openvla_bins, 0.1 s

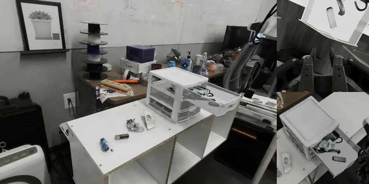R 350 1 538, -18 87 46, 47 -33 82, 31. Camera 393, 7 -91 -40

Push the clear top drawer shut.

128 138 132 132 138 138 88
